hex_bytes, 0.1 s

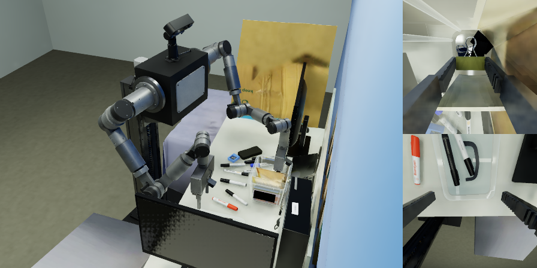R 7 1106 1143, 1 100 0, -34 0 -94, 91. L 381 1232 1434, 0 100 1, -33 0 -94, 37. Base. Camera 1285, 0 56 83, 100 0 0

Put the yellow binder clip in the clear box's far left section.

800800800800800800000800800800800800800739800800800
